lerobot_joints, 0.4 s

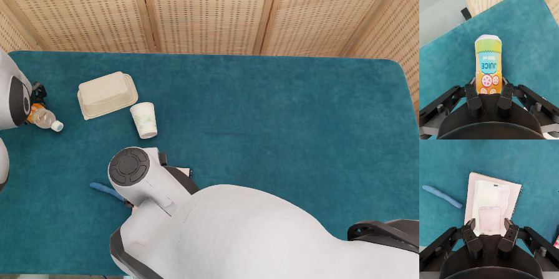R joints 37 11 10 -144 -5 155 -3, 305 99 66, 0 0 -100, 19 -98 0, 71. L joints 7 34 15 -118 3 159 -91, 569 512 34, 8 21 -97, 89 -46 -2, 58. Camera 172 -29 865, 37 0 -93, 3 -100 1
{"right_j1.pos": 37.5, "right_j2.pos": 11.2, "right_j3.pos": 10.4, "right_j4.pos": -144.2, "right_j5.pos": -4.9, "right_j6.pos": 154.9, "right_j7.pos": -3.4, "right_grip.pos": 84, "left_j1.pos": 7.3, "left_j2.pos": 33.5, "left_j3.pos": 15.4, "left_j4.pos": -118.1, "left_j5.pos": 3.4, "left_j6.pos": 159.3, "left_j7.pos": -90.6, "left_grip.pos": 68}

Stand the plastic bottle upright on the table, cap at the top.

{"right_j1.pos": 37.5, "right_j2.pos": 11.2, "right_j3.pos": 10.4, "right_j4.pos": -144.2, "right_j5.pos": -4.9, "right_j6.pos": 154.9, "right_j7.pos": -3.4, "right_grip.pos": 89, "left_j1.pos": 8.0, "left_j2.pos": 33.7, "left_j3.pos": 14.7, "left_j4.pos": -118.2, "left_j5.pos": 2.9, "left_j6.pos": 161.0, "left_j7.pos": -89.8, "left_grip.pos": 19}
